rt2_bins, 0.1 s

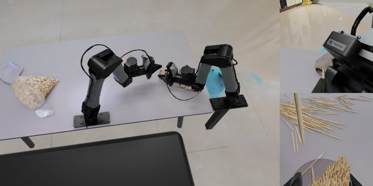R 237 -40 37, 60 76 -26, 78 -62 0, 37. L 232 -19 121, 16 -99 -4, -99 -16 1, 1. Camera -468 199 1037, 50 -7 -86, -14 -99 0

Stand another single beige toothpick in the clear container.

0 128 128 128 128 128 128 181 128 128 128 128 128 128 255
